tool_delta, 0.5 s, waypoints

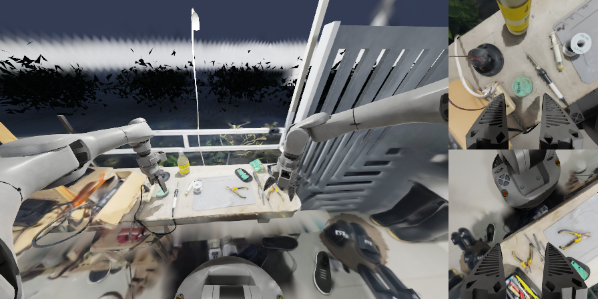R 272 538 418, 1 100 0, -88 0 48, 117. L -388 586 504, 0 100 -1, 88 0 -48, 100. Base. Camera 666, 0 54 84, 100 0 0

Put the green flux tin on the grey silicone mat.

R502493495499500504503 L502494495500500500501 B500500500
